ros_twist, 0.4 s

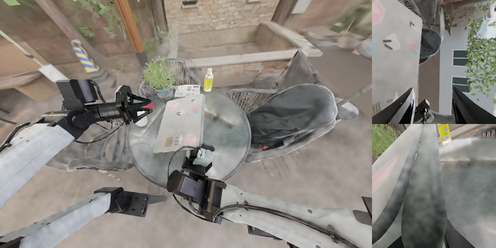R 229 8 135, 95 8 -31, -3 -94 -33, 15. L 312 190 303, 44 -87 -23, 6 -22 97, 44. Camera 59 3 575, 55 12 -82, 10 -99 -7

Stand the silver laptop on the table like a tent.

right_twist: {linear: {x: -0.001, y: 0.092, z: 0.005}, angular: {x: -0.65, y: -0.01, z: 0.01}}
right_gripper: {position: 0.000}
left_twist: {linear: {x: -0.001, y: -0.001, z: 0.000}, angular: {x: 0.00, y: 0.00, z: 0.00}}
left_gripper: {position: 0.045}
